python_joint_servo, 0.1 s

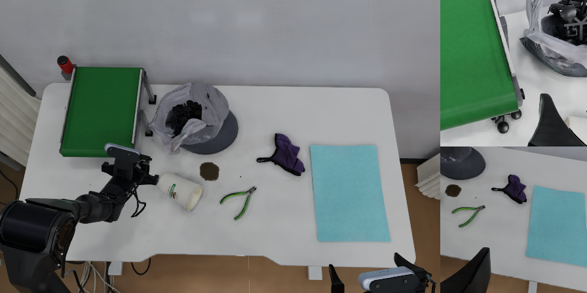R joints 2 -1 -25 4 70 -9, 90 -286 355, 75 9 -66, 16 -99 5, 125. L joints -11 107 -31 0 -36 2, 376 215 185, 74 -18 -64, -25 -97 -2, 35. Camera 43 -4 1116, 37 0 -93, 0 -100 -1
right.servo_j([0.030, -0.017, -0.432, 0.078, 1.215, -0.152])
right.gripper.move(0.125)
left.servo_j([-0.191, 1.874, -0.534, -0.001, -0.623, 0.040])
left.gripper.move(0.035)

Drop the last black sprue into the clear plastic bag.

left.servo_j([-0.130, 1.968, -0.443, 0.001, -0.798, 0.028])
left.gripper.move(0.036)
